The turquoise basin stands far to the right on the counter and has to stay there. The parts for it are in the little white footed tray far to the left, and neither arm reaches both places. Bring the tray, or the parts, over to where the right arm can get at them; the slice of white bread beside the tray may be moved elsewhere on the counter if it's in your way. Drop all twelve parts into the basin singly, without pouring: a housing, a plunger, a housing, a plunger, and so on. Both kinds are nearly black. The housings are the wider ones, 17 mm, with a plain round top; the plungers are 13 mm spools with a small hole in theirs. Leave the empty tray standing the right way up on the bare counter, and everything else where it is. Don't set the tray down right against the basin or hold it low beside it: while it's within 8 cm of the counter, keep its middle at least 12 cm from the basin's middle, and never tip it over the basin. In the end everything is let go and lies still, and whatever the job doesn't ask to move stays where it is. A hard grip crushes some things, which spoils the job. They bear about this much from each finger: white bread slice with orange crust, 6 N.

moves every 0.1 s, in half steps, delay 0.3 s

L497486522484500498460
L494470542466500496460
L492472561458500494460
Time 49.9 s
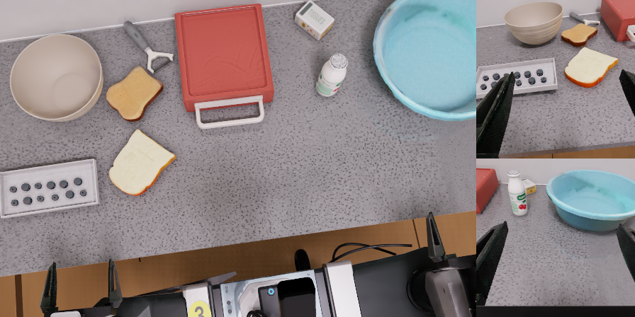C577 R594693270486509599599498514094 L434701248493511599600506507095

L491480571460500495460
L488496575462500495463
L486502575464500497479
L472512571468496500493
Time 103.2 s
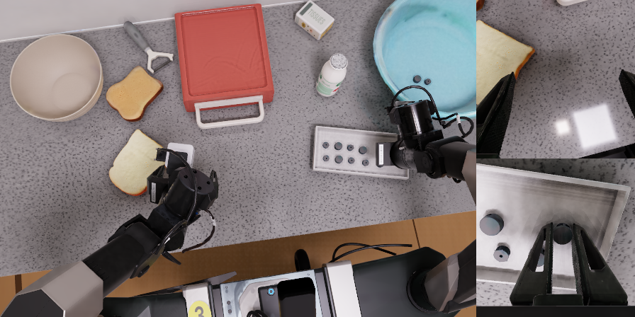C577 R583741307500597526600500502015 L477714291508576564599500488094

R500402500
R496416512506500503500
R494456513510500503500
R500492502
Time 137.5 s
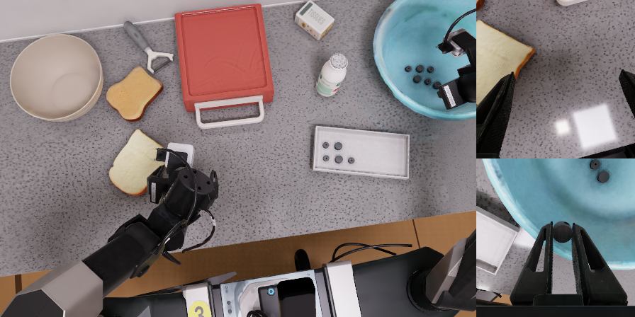C577 R606716335490596525591499541015 L477714291508576564599500488095

R541562540
R541564542
R541564542
R537560537
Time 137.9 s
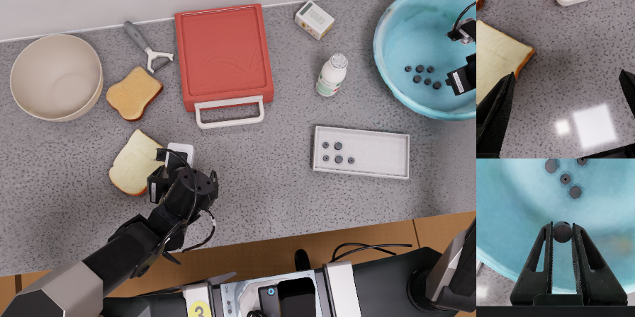C577 R614725343490597524591500541015 L477714291508576564599500488095

R524548519498502502514
R511534508498500500508
R477484479498494500500
R447436457500488500500
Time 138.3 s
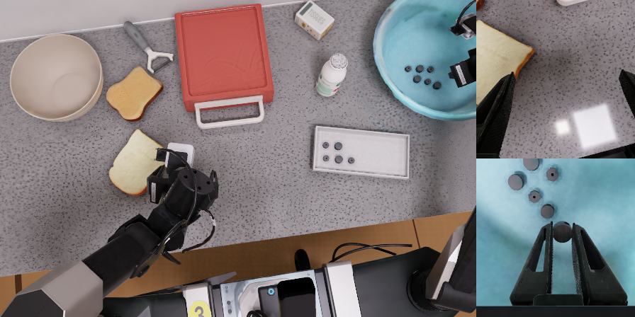C577 R620734350490597523592500540019 L477714291508576564599500488095

R456438468504490501500
R479458493508496499500
R496484501
hold
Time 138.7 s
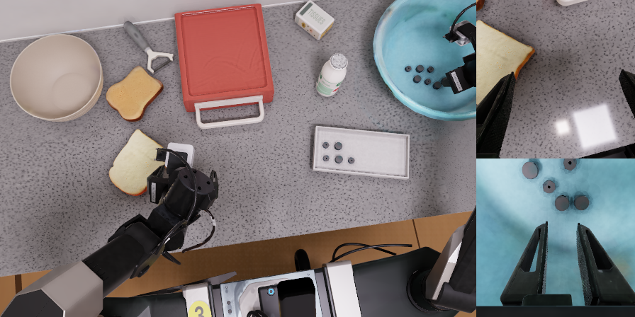C577 R614729344488597521590501544024 L477714291508576564599500488095

hold
hold
R475468478500494500500
R445436456500488500500
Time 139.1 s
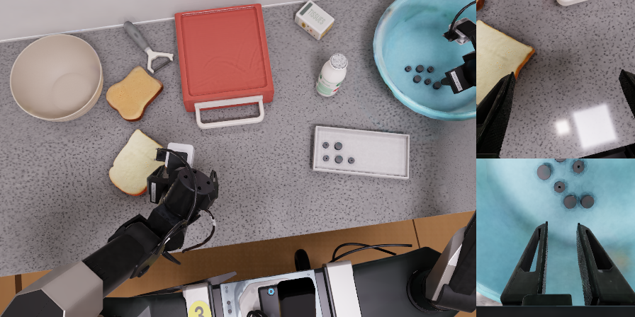C577 R613728344488597523589500545024 L477714291508576564599500488095

R434430451502486498500
R435440457506488499500
R438464453502490500500
R436480451502488500500
R438486451502488498500
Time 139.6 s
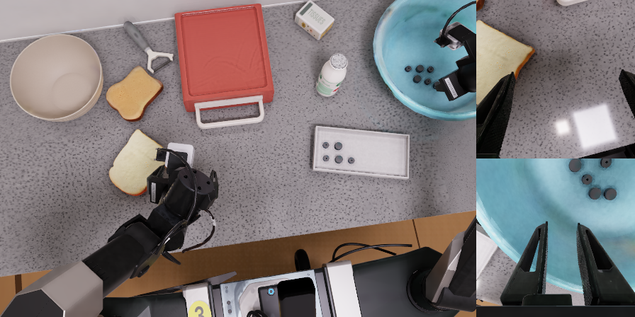C577 R604719336487597521586501551024 L477714291508576564599500488095

R436492451502488498500
R436496453504488501500
R436500451504488501500
R438506449502490500500
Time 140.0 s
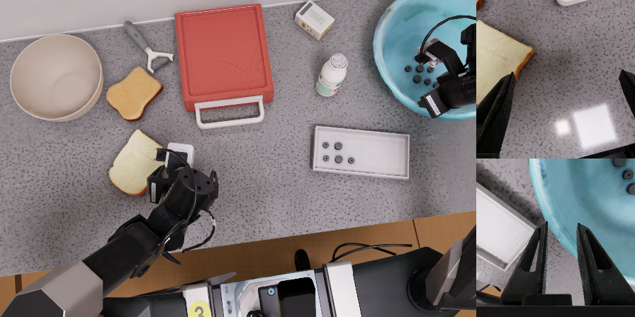C577 R592718327486597519583501556024 L477714291508576564599500488095

R436510451502488500500
R438512451502488498500
R438514451502488500500
R436516451502486500500
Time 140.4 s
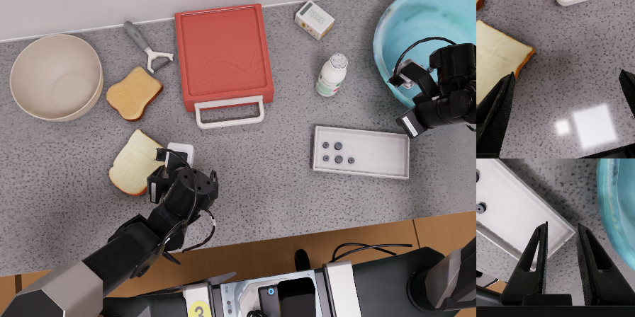C577 R581720318484597519580501560024 L477714291508576564599500488095

R440518452502488500500
R460510468500490500500
R467512473500492500500
R467518475502494500500
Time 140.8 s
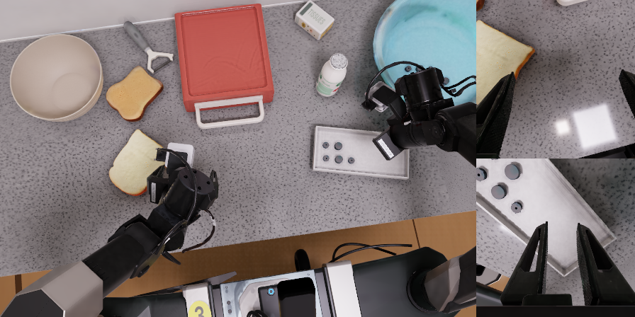C577 R570724309483597519576500565024 L477714291508576564599500488095

R465520471500492500500
R478512481500494500500
R489514490
R494520497
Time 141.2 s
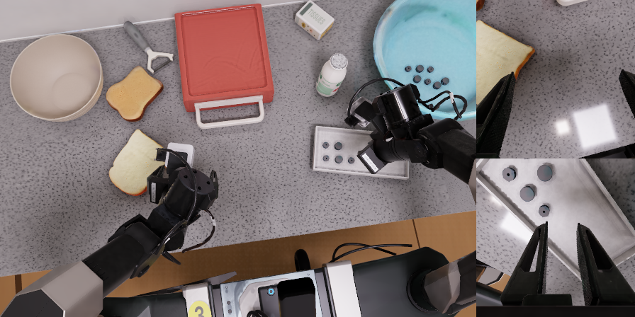C577 R564727304483597518574501568024 L477714291508576564599500488095

R497522496
R497520496
R499518496
R498518498
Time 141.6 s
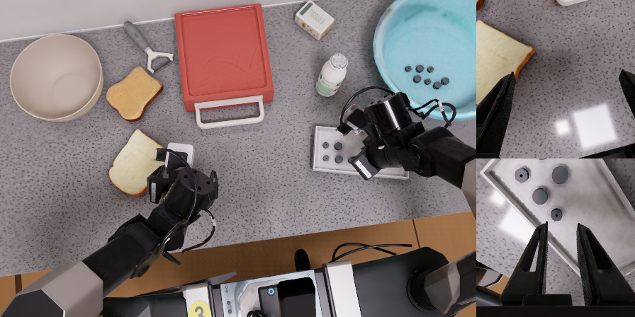C577 R562730303482596519573500569024 L477714291508576564599500488095

R498518498
R498518498
R498510498
R500506498
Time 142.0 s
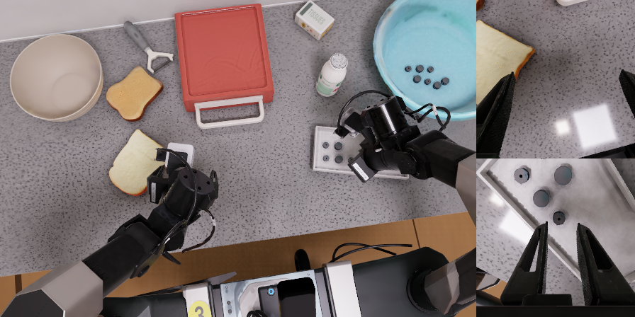C577 R562733303482596519573500569024 L477714291508576564599500488095

hold
hold
hold
hold
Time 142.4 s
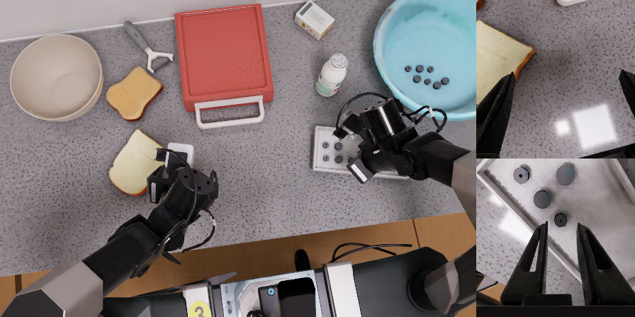C577 R562734302482597519572500569024 L477714291508576564599500488095

R498516500
R498534500
R501538496
R501532496
R500520498
R500512498
R500506498498498498484
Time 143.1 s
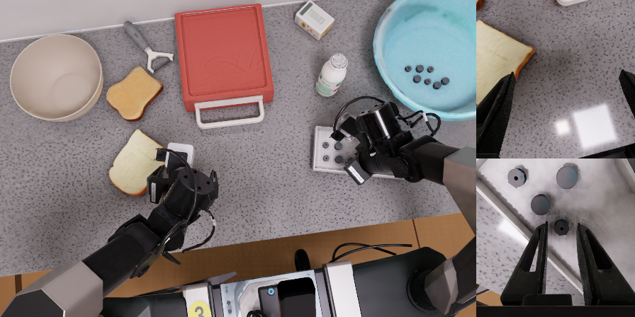C577 R562740302482596519572500569024 L477714291508576564599500488095

R500502500500498500484
R500500500500500500493
hold
hold
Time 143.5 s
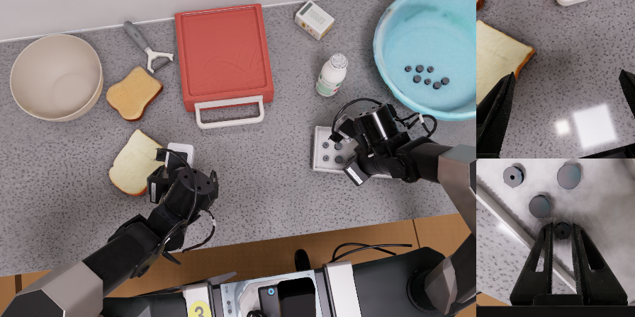C577 R562741302482597519572500569012 L477714291508576564599500488095

hold
R500450500500500500504
R500402500
R495416509506500503500
R493458509507500505500
R498492500
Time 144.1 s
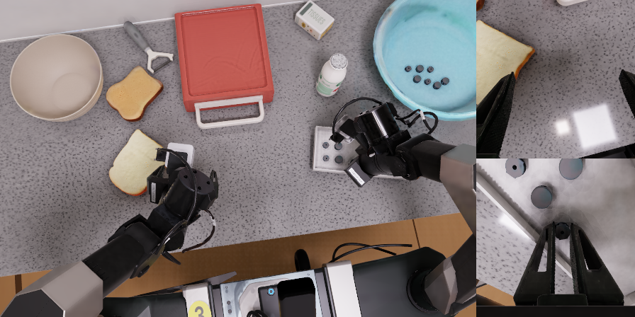C577 R563735301485598515572501569012 L477714291508576564599500488095

R500498498
hold
R521472525
R541444556
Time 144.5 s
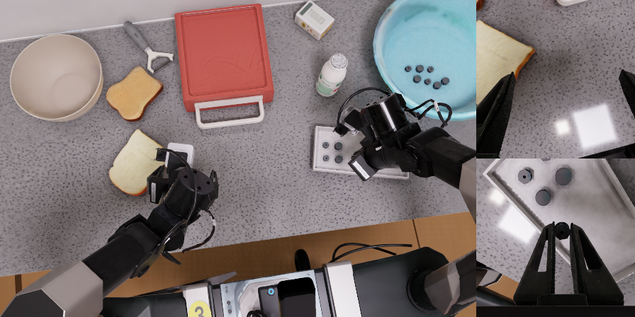C577 R562729303483597518572500569012 L477714291508576564599500488095

R549440573504504501500
R548452567504506501500
R547470559
R548478561
R550490563
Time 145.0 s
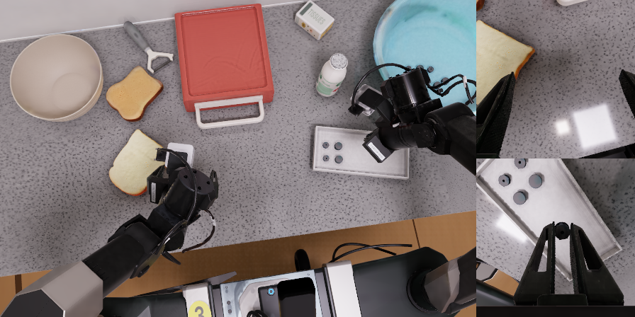C577 R568719312482597518571500571012 L477714291508576564599500488095

R552500565
R550506563
R552508563496504499500
R552510563
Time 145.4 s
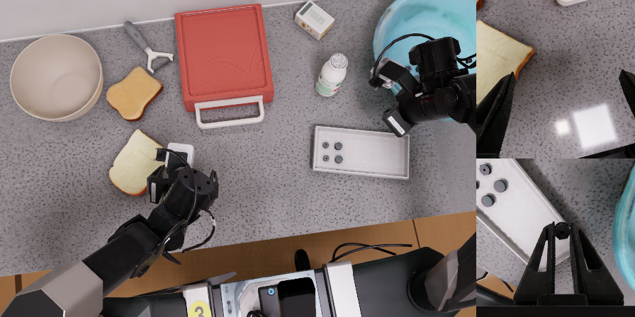C577 R576715324482596519571499571012 L477714291508576564599500488095

R550512563
R549518559
R549524559
R547538557
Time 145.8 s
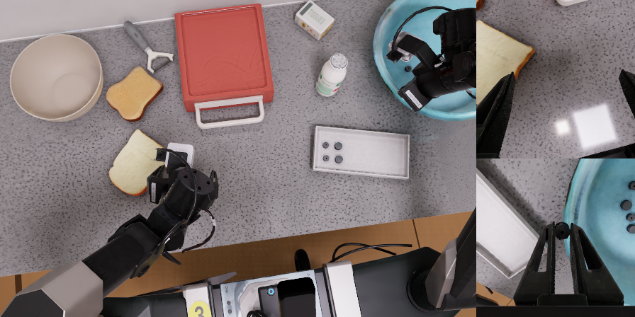C577 R585714335482596519571500570012 L477714291508576564599500488095

R545550552
R540564546
R537572541
R533570537
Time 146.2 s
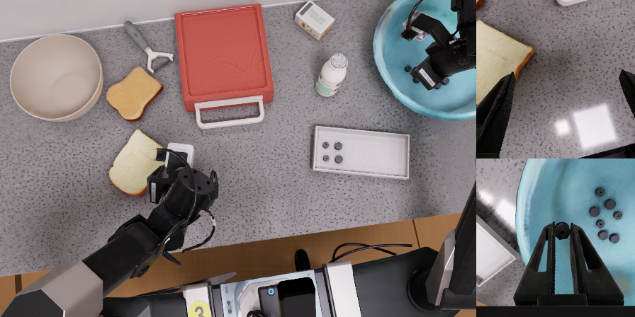C577 R593718346482596520571499570012 L477714291508576564599500488095

R530566532
R528560530
R518546518498502500514
R509532507500502500514
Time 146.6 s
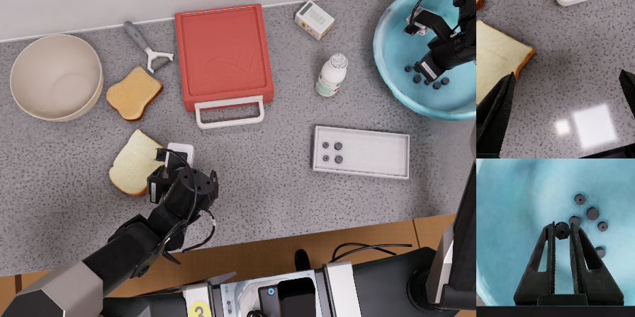C577 R598730353482597518572500570012 L477714291508576564599500488095

R484474484500502500509
R465422463
R471424476
R487456494508498499500
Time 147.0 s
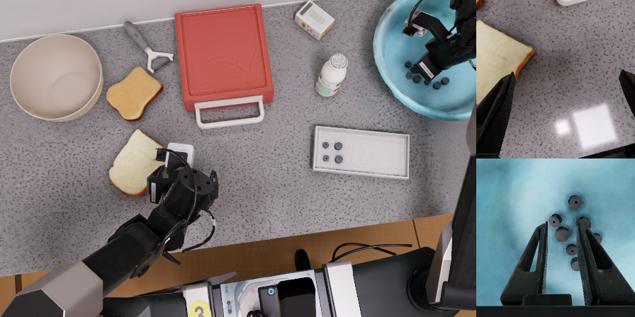C577 R600736354482597516573502568024 L477714291508576564599500488095

R498488500
hold
hold
R504500503
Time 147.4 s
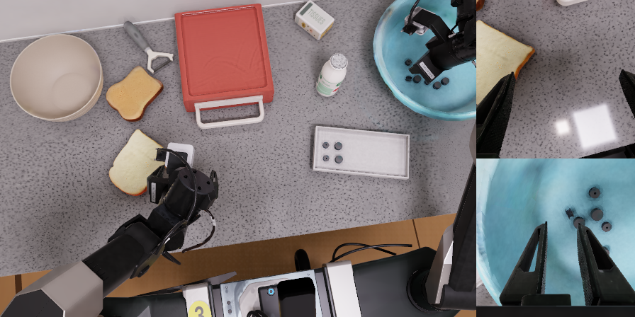C577 R595726351482597518572501569024 L477714291508576564599500488095

hold
R481466479
R459434458
R442432448502500500500
R440448450
R439474445
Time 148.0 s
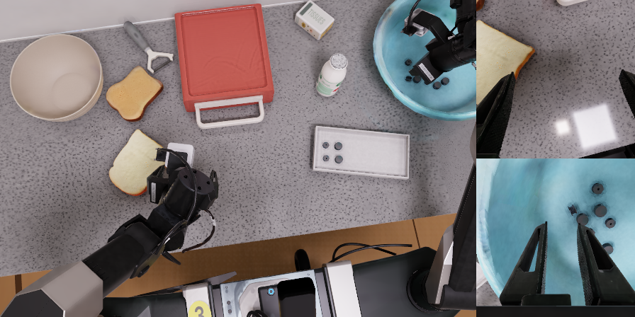C577 R593723347482597516574502567024 L477714291508576564599500488095

R439488443
R439494441
R441498444502498500500
R441502444
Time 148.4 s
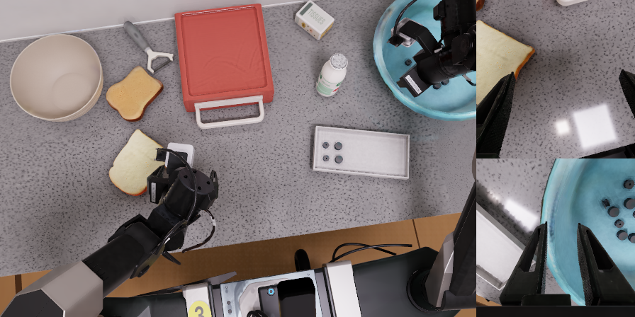C577 R582718337483597517575501566024 L477714291508576564599500488095

R441506444
R441512444
R441514446
R443518444502498500500
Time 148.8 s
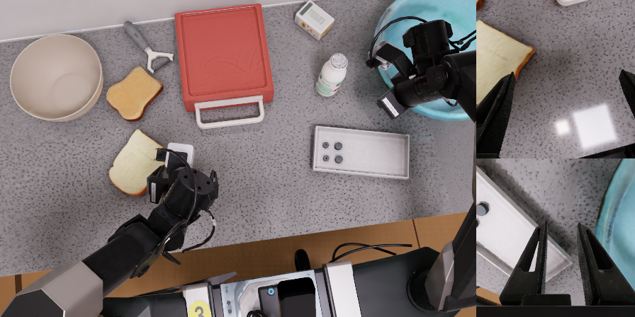C577 R572720327484597518575501566024 L477714291508576564599500488095

R445518446
R448516451
R460510464
R473518476
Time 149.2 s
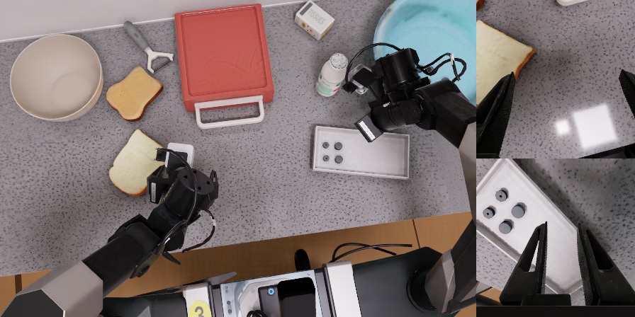C577 R562724317484597519576500564024 L477714291508576564599500488095

R482524483
R488526484
R489522489
R491520491
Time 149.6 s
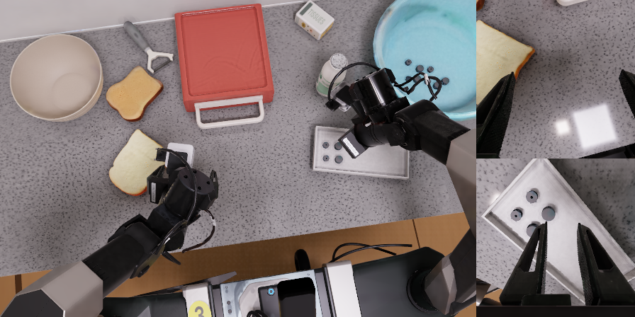C577 R557728312483597520575500566024 L477714291508576564599500488095

R493516493
R497516494
R498516498
R500518498
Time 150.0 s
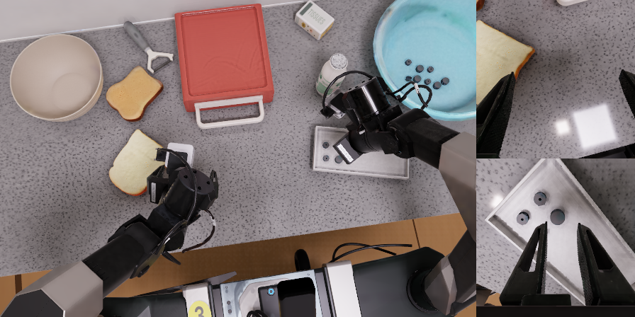C577 R555731311483597520575500566024 L477714291508576564599500488095

R500516498
R500512498
R500506498
hold
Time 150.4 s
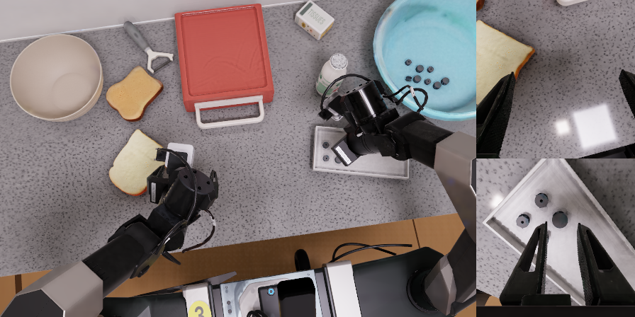C577 R555733311483597520575500566024 L477714291508576564599500488095

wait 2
R498518500
R498536500
R501540496
R501534494
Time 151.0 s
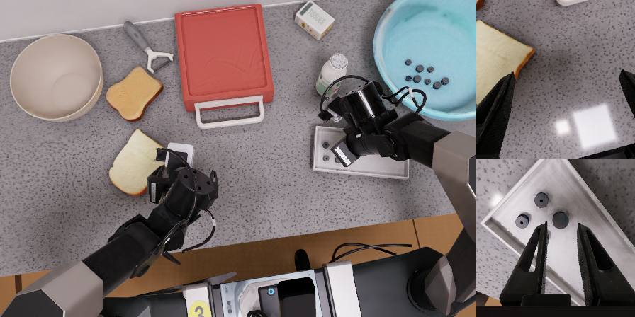C577 R555735311483596520575500566024 L477714291508576564599500488095

R500520498
R500512498
R500506498498500500485
R500502498498500500485
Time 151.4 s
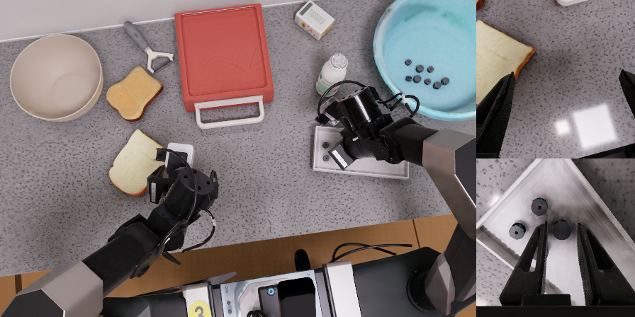C577 R555741310483597519575500566024 L477714291508576564599500488095

R500502500500500500491
R500502500500500500495
R500500500500500500495
R500500500500500500495
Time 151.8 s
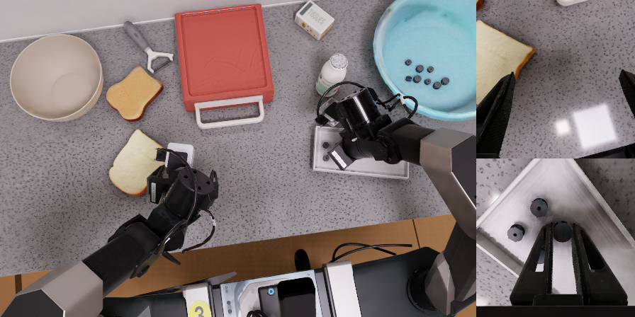C577 R555741310483597519575500566015 L477714291508576564599500488095

R500452500500500500504
R500402500
R495416507
R492456511507500505500
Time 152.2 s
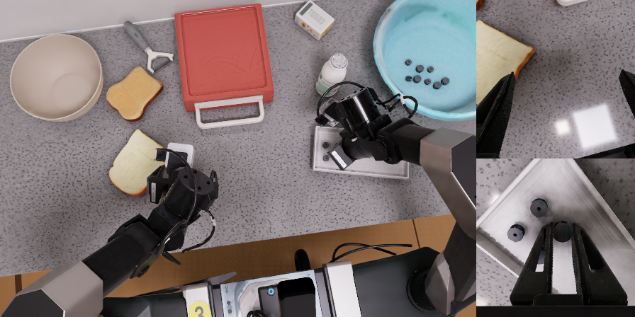C577 R556740309485597516575500566015 L477714291508576564599500488095

R498490498
hold
hold
hold
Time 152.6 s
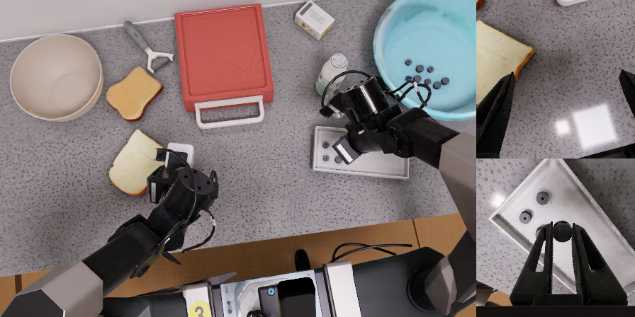C577 R555729311484597519575500566015 L477714291508576564599500488095

R523472525
R548446549
R556440564504506503500
R555450560502508500500
R553466555502506500500
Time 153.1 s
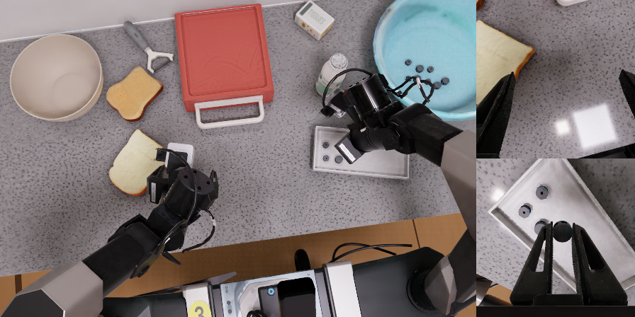C577 R558725313483597517573500568015 L477714291508576564599500488095

R553478555
R557492556498506500500
R559498558498506500500
R557506554
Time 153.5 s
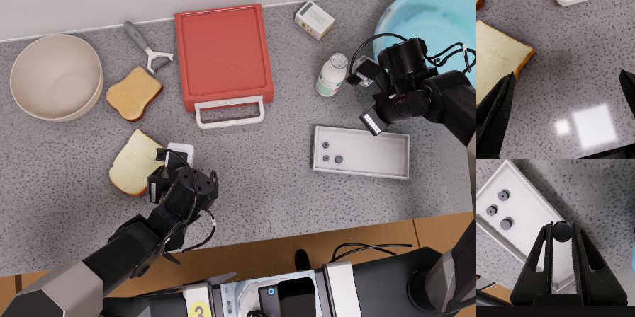C577 R567716324483597520575500567015 L477714291508576564599500488095

R557508554
R559508556
R557508556498506500500
R555518554498506500500
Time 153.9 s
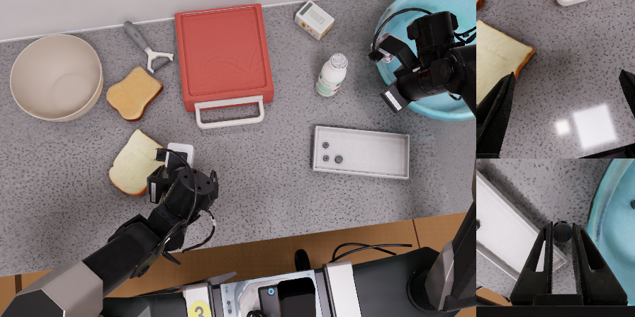C577 R577715334483597520575500566015 L477714291508576564599500488095

R554524552
R552538549
R550548547496506499500
R545562540496504499500
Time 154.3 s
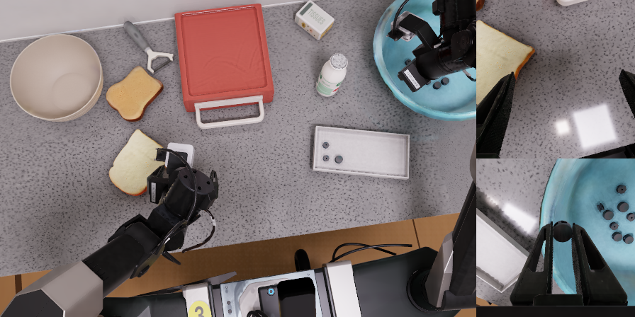C577 R586715344483596521576499565015 L477714291508576564599500488095

R542570536
R536568531498504502500
R535562529
R533560527
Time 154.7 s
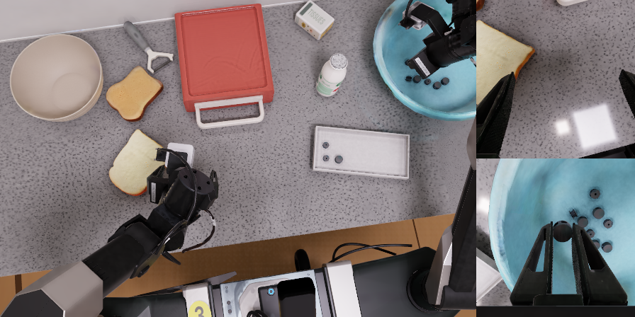C577 R594724352484597520577499564015 L477714291508576564599500488095

R522546517498502500514
R511534508498502500507
R484476484500498500500
R462424465500496500500
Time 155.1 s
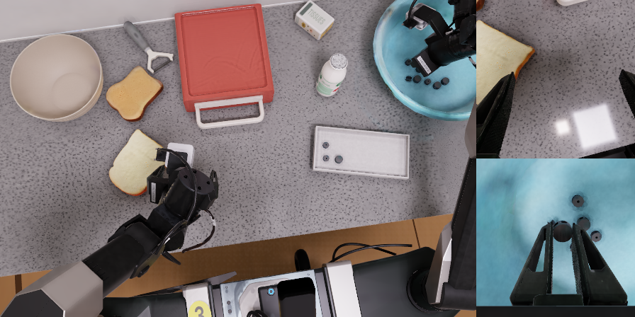C577 R599734357484597520578500563019 L477714291508576564599500488095

R469426476
R484454498508496499500
R498486502
hold
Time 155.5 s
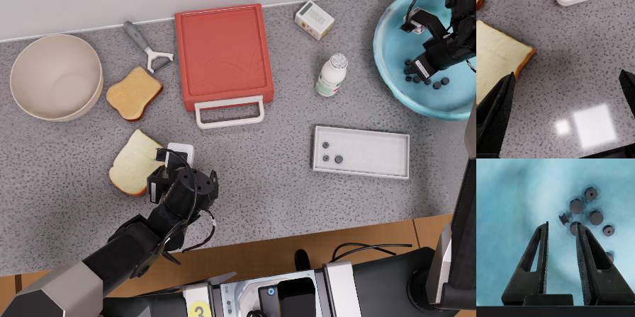C577 R595728353483597518577501564023 L477714291508576564599500488095

hold
hold
R480468481500498500500
R459436460500496500500
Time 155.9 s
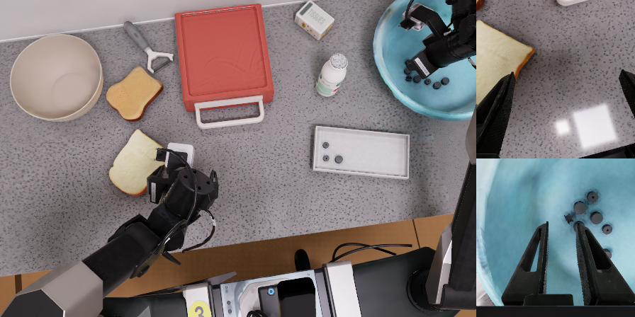C577 R594726353483597519577501564023 L477714291508576564599500488095

R444434452502494500500
R440448454504494501500
R438474449502494500500
R438488449504492501500
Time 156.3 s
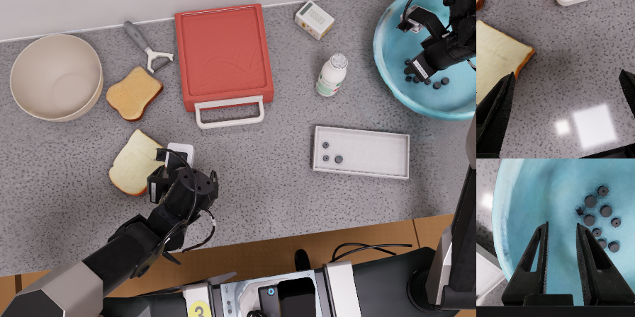C577 R589720347483597518576501565023 L477714291508576564599500488095

R440492450502492500500
R440496448502494500500
R438500449504494501500
R440504448502494500500
